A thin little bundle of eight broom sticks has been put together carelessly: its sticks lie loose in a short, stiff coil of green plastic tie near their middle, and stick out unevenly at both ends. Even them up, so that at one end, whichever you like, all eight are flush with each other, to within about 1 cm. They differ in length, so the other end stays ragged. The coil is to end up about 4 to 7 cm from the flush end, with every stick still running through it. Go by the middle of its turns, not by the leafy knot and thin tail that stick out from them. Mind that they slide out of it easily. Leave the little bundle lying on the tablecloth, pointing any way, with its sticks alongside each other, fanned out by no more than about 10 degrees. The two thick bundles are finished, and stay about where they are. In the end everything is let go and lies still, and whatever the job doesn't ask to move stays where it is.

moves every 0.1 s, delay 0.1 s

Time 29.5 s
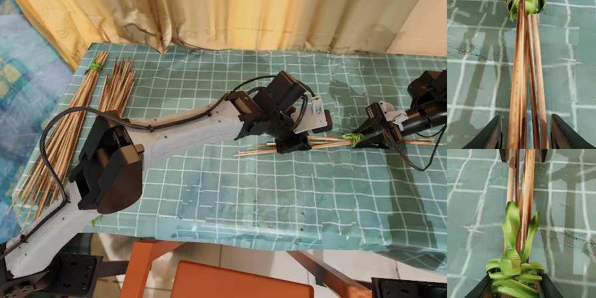C564 R584634317424564495494501600029 L556634317574567500501499400025

L500496503500500499485
L501495503
L501496501
L501495501
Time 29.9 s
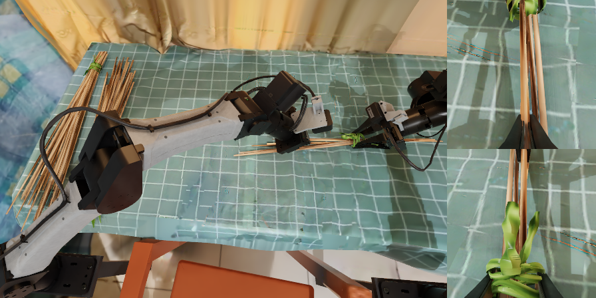C564 R584634317424564495494501600029 L556634317574567500501499400004

L501496501
L501496501
L501496501
L501496501
L500496501
L497498500
L489499500
L482500500
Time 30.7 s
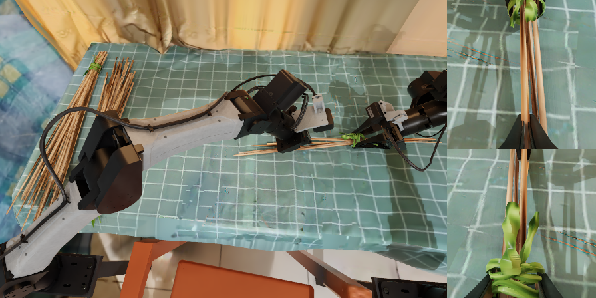C564 R584634317424564495494501600029 L556633318575567500501499400004

L474496501
L469493500
L468493500
L469494501
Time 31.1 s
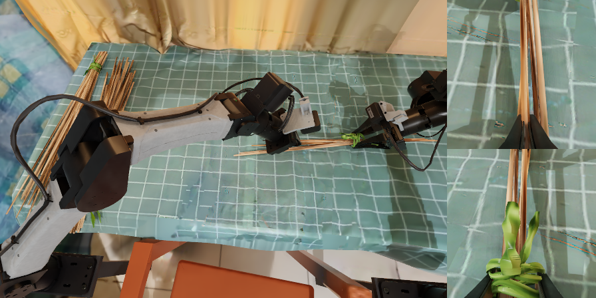C564 R584634317424565495494501600029 L549635317574567499501497400004

L472495501
L474496501
L481496501
L486495501
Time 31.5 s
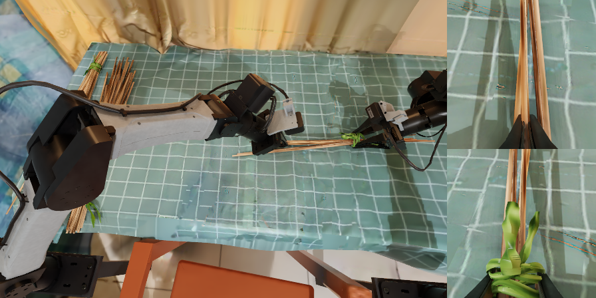C564 R584634317424565495494500600029 L541636317575567499501497400004

L491494501
L493494501
L493493500
L493493500
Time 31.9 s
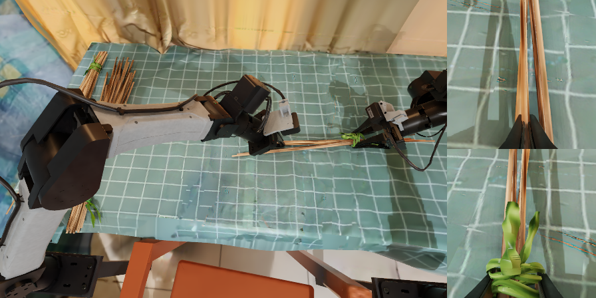C564 R584634317424565495494500600029 L540636318575566499500497400004

L495493500
L498494501
L500496501
L500498500
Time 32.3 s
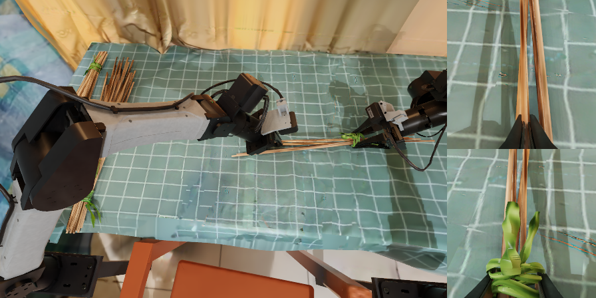C564 R584634317424565495494500600029 L538635318575567499501498400004

hold
hold
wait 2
L500500500500500500530
L500501500500500500530
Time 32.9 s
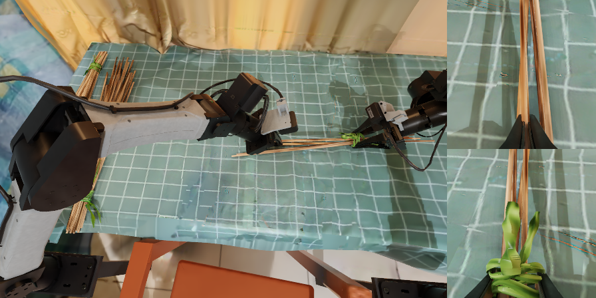C564 R584634317424565495494500600029 L538635318575567500501499400008

L500501500500500500521
hold
L501496501
L501490501501500499500
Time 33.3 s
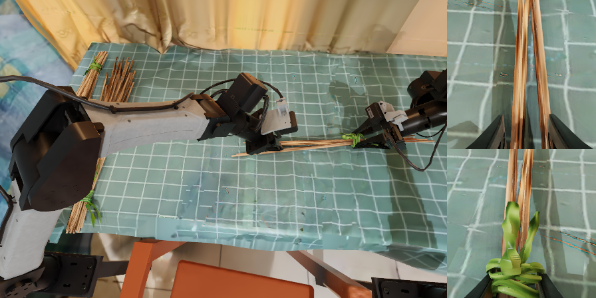C564 R584635317424565495494501600029 L538635318575567500501499400033

L498466509506496492500
L495443517511491485500
L482434521514475478500
L473433525514460473500
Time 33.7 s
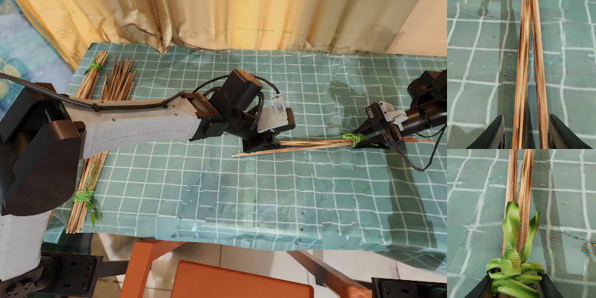C564 R584635317424565495494501600029 L536630318576565503503502400033

L460459521509449475493
L454479521505443478493
L452499518502441481486
L448511518502439483486
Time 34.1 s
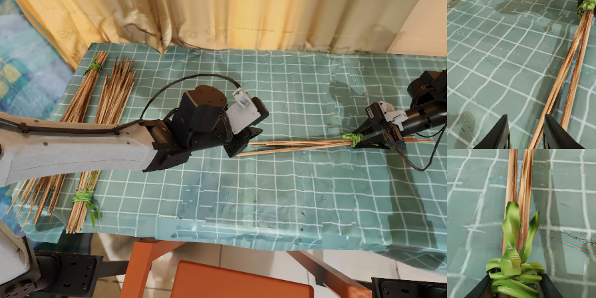C564 R584635317424565495494501600029 L520620321574549546548509413024

L448520521504438483487
L447527520505437484490
L460534517505450488492
L468545511502463494495
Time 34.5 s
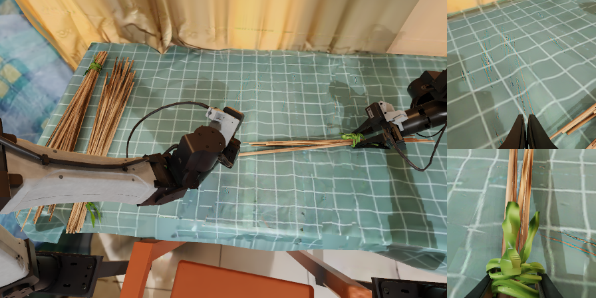C564 R584635317424564495494501600029 L507625324544541580587503451002

L478537508502477497500
L488524505502486498500
L497516503502492497500
L500517501501495498500
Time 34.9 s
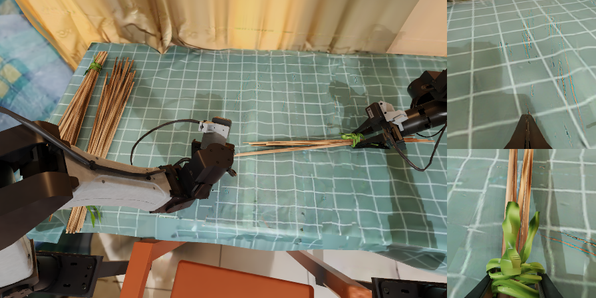C564 R584634317424564495494501600029 L499633326525539589596502472000

L501522500500497499500
L502524499
L501525499
L500525498499498502500
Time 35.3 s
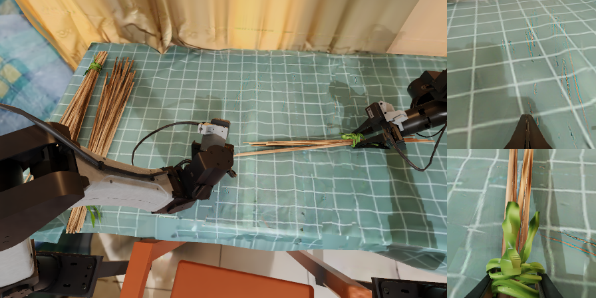C564 R584634317424564495494501600029 L499635326524538589596501473000

L501522498
L501519498
L501517499
L501516499
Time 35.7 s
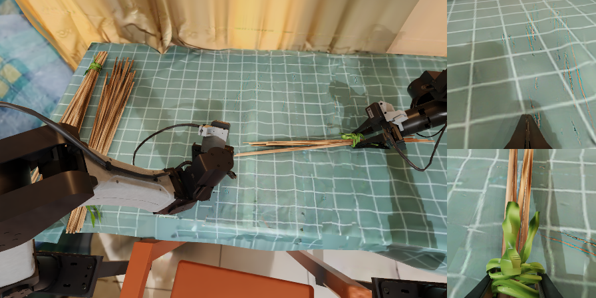C564 R584634317424564495494501600029 L499637326524539589596502473000

L501516499
L501514498
L501507499
L500506499
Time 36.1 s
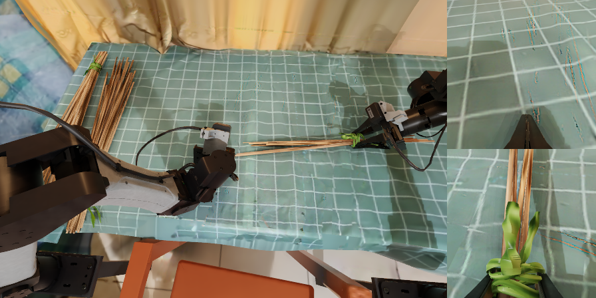C564 R584634317424564495494501600029 L499640326522538590597502475000

L499506499
L499506498
L499506498
L499506498
L499506499
L499506498
L499505498
L499505498
L499505498
R499497500500503493490 L499500498499502502500
R498494500501505486490 L499495498499503502500
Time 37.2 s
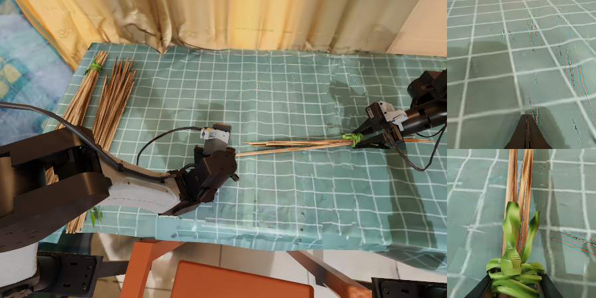C564 R584635317424564495494501600029 L500640327522537590597501476000

R497486500501504482490 L503495500499503502500
R497476503504502479490 L509495502499502502500
R497470506504502478490 L517495504
R499468506503502477490 L524495506
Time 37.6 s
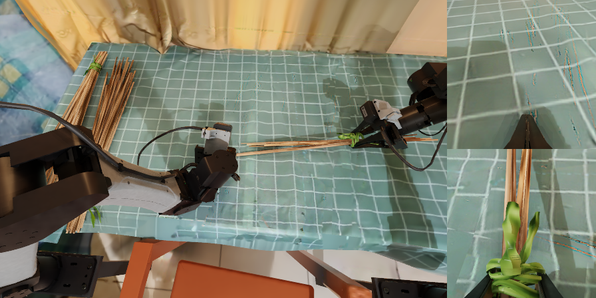C564 R582632315431572496497503600029 L500640327522538590597502476000

R499466505503502477490 L528495504
R498465502502502477490 L527495502
R497466499503502477490 L526495500
R496467499504502478490 L526495500
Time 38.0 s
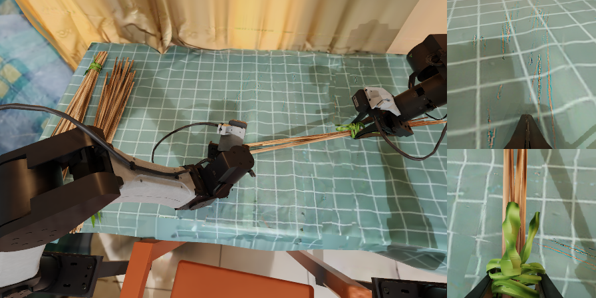C564 R579622317447585497497502600029 L510640328524540589596503473000

R493464499509499476490 L522496500
R491460501513497474490 L518496501
R483453502520492470490 L509496501
R479448504525488467490 L505496501
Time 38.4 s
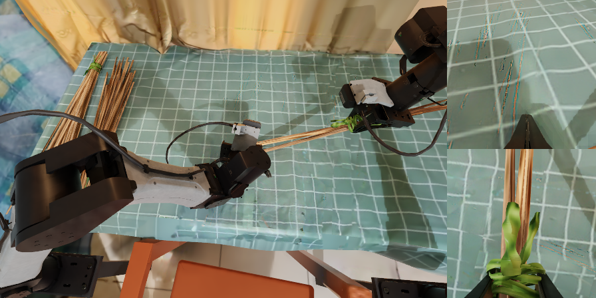C564 R573613316465594500491497600029 L517640328524540589596503473000

R473446506529484466490 L502496500
R470446507530481465490 L502496500
R469451509529480467490 L503496500
R468455510527480469490 L503496500
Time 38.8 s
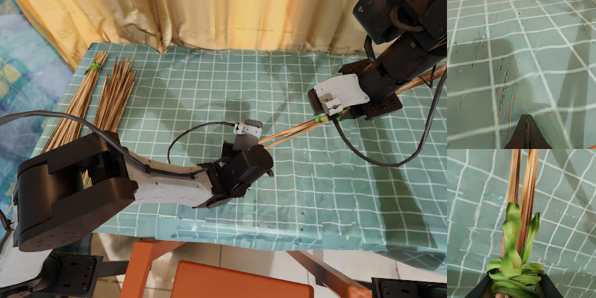C564 R558598316491598518465480592029 L517640328523540589596504473000

R472469512522481471490 L506496500
R474478512518482472490 L508496501
R483484511515486477490 L511496501
R489485510513489482490 L513496501
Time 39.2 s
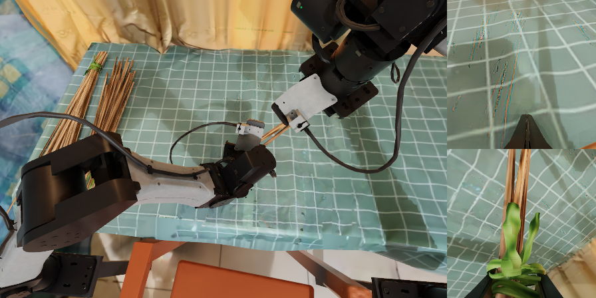C564 R546590316506594534443476578029 L518640328523540589596504474000

R499488509510493488490 L514497501
R503488510509496492490 L514498501
R504491510508498495490 L509500500
R502491510508499496490 L505501500
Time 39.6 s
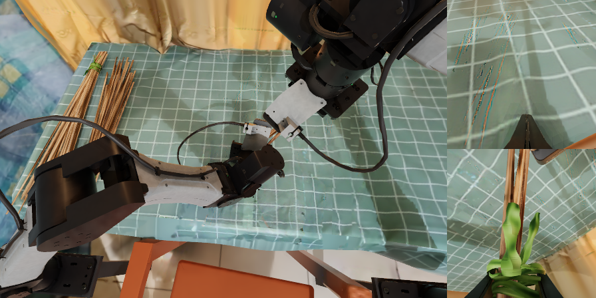C564 R543588316514591539433480571029 L523640328523539589596503474000

R504494509507501498490 L501503500
R507497508506503500490 L501504500
R520511507501512508490 L501504500
R532522506497520515490 L501504500
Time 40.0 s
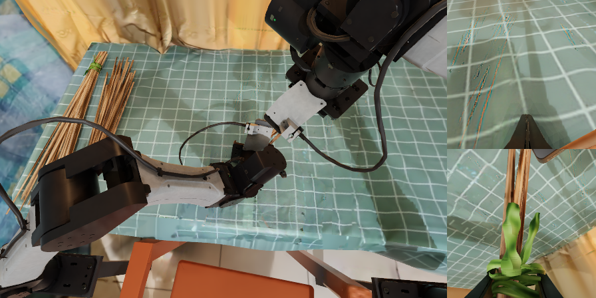C564 R544590316516591539432481571029 L523640328523539589597503474000

R541533506492529526490 L501504500
R540539508490534534490 L500504500
R527547506484536541490 L500504500
R514552506480535546490 L500504500
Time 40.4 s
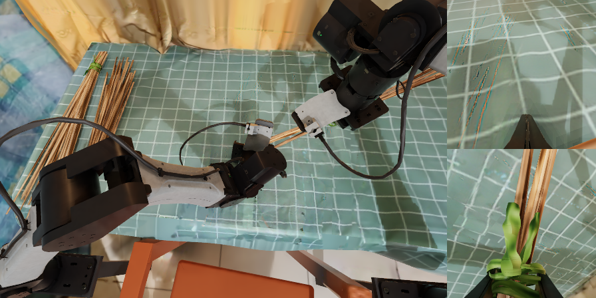C564 R562605315509598519460486591029 L524640328523538589597503474000

R499554507479528551490 L500503500
R491554506480521553490 L499503500
R485552507488511552490 L499503500
R483549508496504551490 L499503500
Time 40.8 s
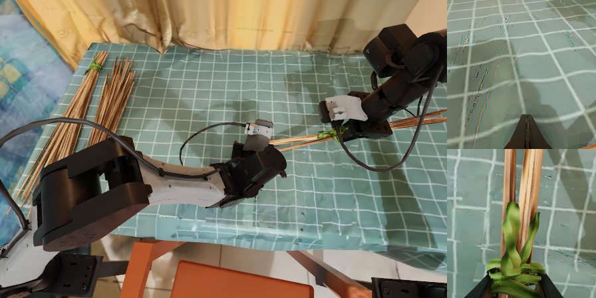C564 R570625314469595497497502600029 L524640328523538590597502474000

R483534510503500545490 L499503500
R483521514508498540490 L499503500
R484506514510498530490 L499503500
R486499510509497521490 L499503500
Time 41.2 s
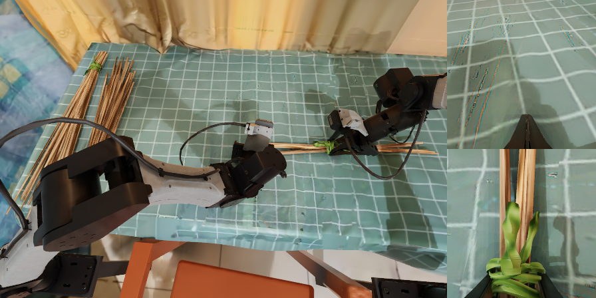C564 R569640315435576495502508600029 L524640328523538590597502474000

R490498506508497512490 L499503500
R493498504505498508490 L499503500
R494498502504499505490 L499503500
R495498500502499504490 L499503500
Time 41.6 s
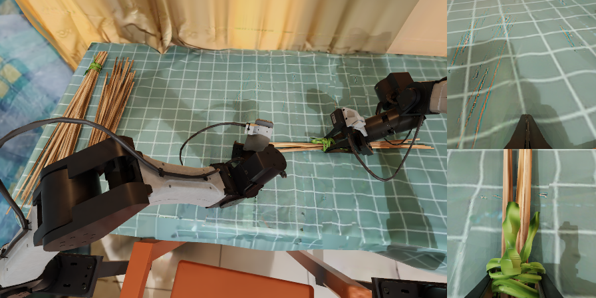C564 R567640316427568498500503600029 L524640328523538590597502474000

R496499500502499504490 L499503499
R496499499501499504490 L499503499
R497500499501500503490 L499503499
R498500499 L499503499
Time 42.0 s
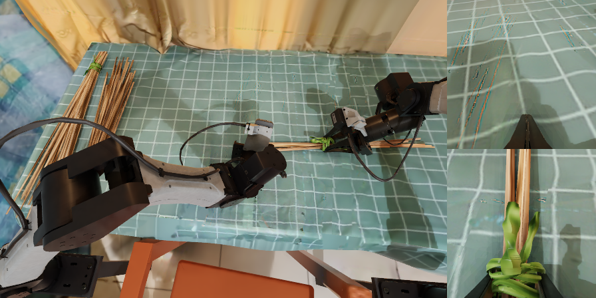C564 R567639317426567498499501600029 L524640328523538590597502474000

L499503499
L499503499
L499502499
L499503499
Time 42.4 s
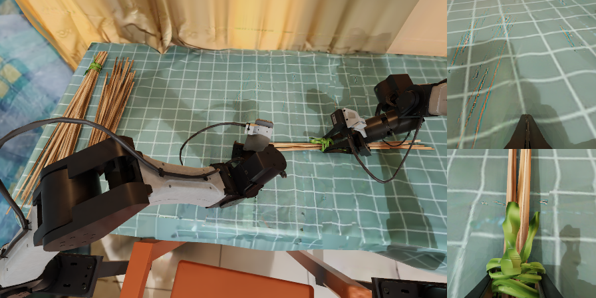C564 R566639316424565499499501600029 L524640328523538590597502474000

L499502500
R496499500 L499502500
R493499500
R480499501500501501490
R467499501499502501490
R456498502500503502490
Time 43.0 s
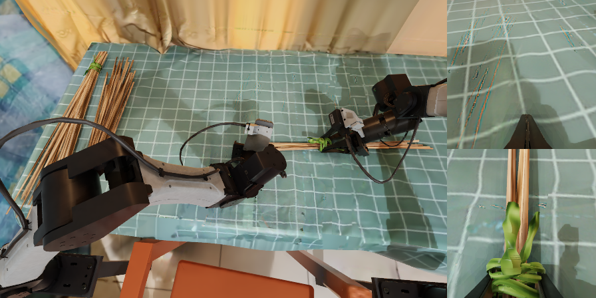C564 R564640317424565499499501600029 L524640328523538590597502474000

R452497504500504502490
R453497506501505501490
R455497508501506500490
R462498510501507500490
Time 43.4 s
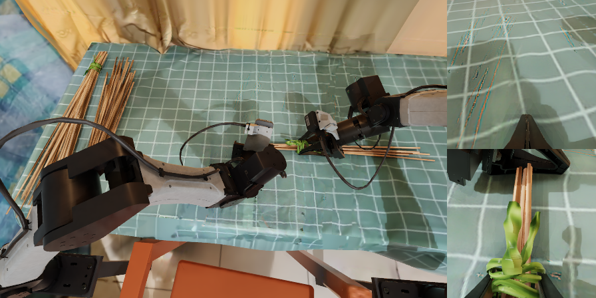C564 R548640315421562497498503600029 L524640328523538590597502474000

R468498512502507499490
R481499513502507498490
R489500512502506498490
R496501511502505498490
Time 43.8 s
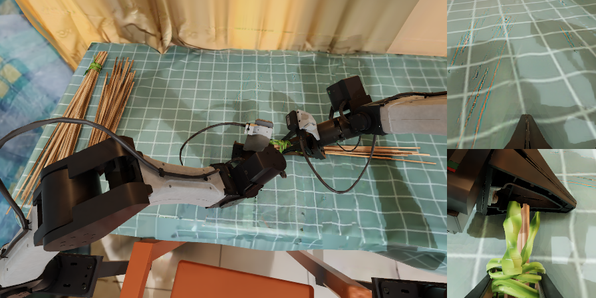C564 R538639315420560498501504600029 L524640328523538590597502474000

R499502510503504497490
R500503508503503497490
R500503507503503497490
R500503506503503497490
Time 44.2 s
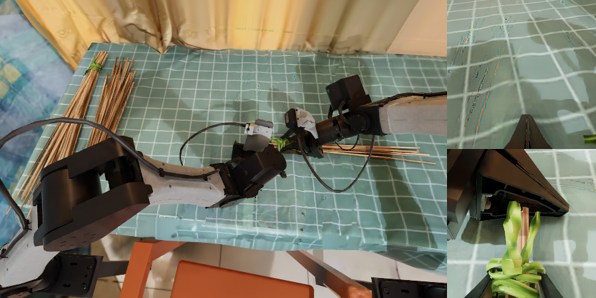C564 R537639316420560500503504600029 L524640328523538590597502474000

R500503506503502497490
R501502505502502497490
R501501504
R500500503
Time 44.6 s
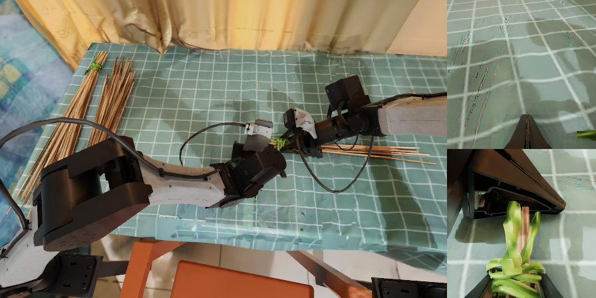C564 R537639317421562502504502600029 L524640328523538590597502474000

R500499502
hold
hold
hold
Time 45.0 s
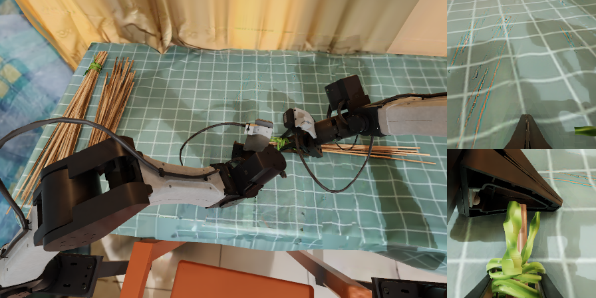C564 R538640318422563503505502600029 L524640328523538590597502474000

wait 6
L497501499
L494500499
L483496493
L472493487
L467487473498506504500
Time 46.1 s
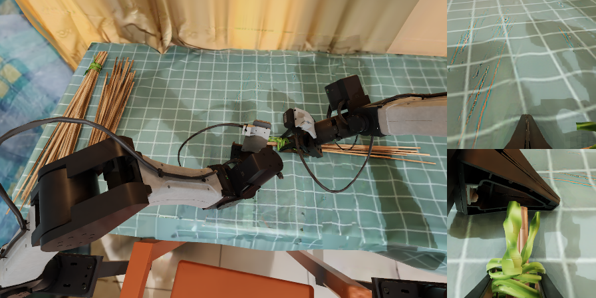C564 R538640318422563503505502600029 L522640327525537589596500473000

L470481465497512504500
L482475456496517504500
L495470452496520503500
L507466453496520501500
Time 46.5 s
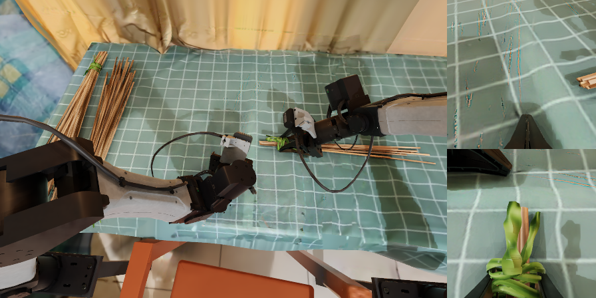C564 R537640318422562503505501600029 L511640316533545583592504461000

L512462456497519498500
L513462470499514496500
L513461483502508494500
L513461495504503492500
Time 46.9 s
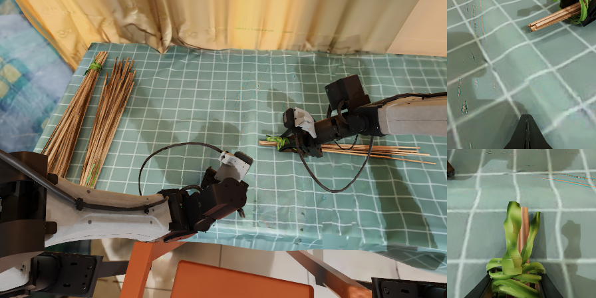C564 R537640318422563503505502600029 L510640302544555570582506444000

L512461501505500491500
L511461502506500491500
L511461503506499491500
L511461503506499491500
L511461503506499491500
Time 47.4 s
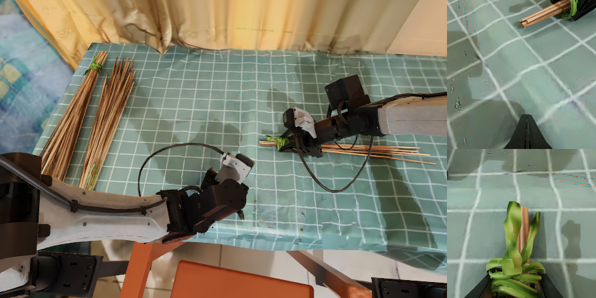C564 R537640318422563503505502600029 L511640300546557568581506441000

L511461504506499490500
L510463508506498490500
L508468510506497490500
L506477509505496492500
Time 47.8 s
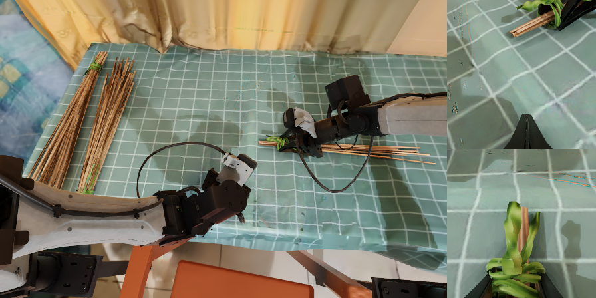C564 R537640318422563503505502600029 L512635299549555568579504439000

L504486508503497495500
L502492506502497497500
L503494504
L503495502
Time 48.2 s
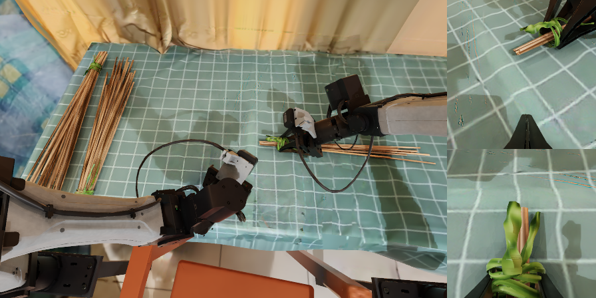C564 R537640318422562503505502600029 L513632300550551570581503441000

L503497501
hold
hold
hold
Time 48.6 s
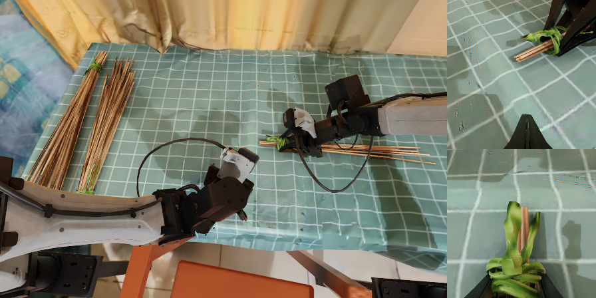C564 R537640318422562503505502600029 L514630301550549571581502442000

hold
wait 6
R500500500500500500527
R500500500500500500527
R500500500500500500518
